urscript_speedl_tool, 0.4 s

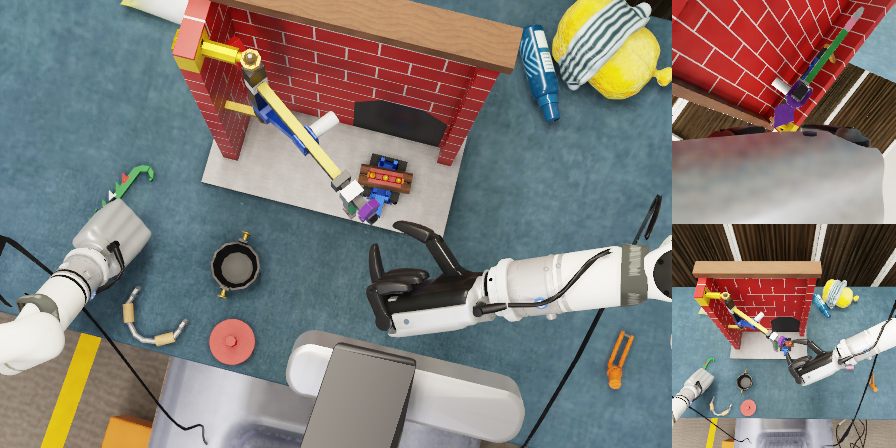R 55 969 158, -50 19 85, -62 60 -50, 33, tips -13 73 129, -12 128 135, -17 90 80, -35 89 75, -54 94 72. L -336 1346 189, -20 94 -28, 53 35 77, 31, tips 20 69 130, 23 122 136, 24 86 78, 40 87 71, 58 93 65. Camera 1360, 0 98 18, 100 0 0

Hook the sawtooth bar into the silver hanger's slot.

speedl(in_tool([0.000, 0.000, 0.000, 0.00, 0.00, 0.00]), a=5) # right
rq_move(158) # right
set_thumb([0.000, 0.000, 0.000]) # right
set_index([0.000, 0.000, 0.000]) # right
set_middle([0.000, 0.000, 0.000]) # right
set_ring([0.000, 0.000, 0.000]) # right
set_little([0.000, 0.000, 0.000]) # right
speedl(in_tool([-0.001, 0.001, 0.004, 0.00, 0.00, 0.00]), a=5) # left
rq_move(255) # left
set_thumb([-0.001, 0.016, -0.005]) # left
set_index([-0.001, -0.016, -0.006]) # left
set_middle([0.000, 0.000, 0.000]) # left
set_ring([0.000, 0.000, 0.000]) # left
set_little([0.000, 0.000, 0.000]) # left
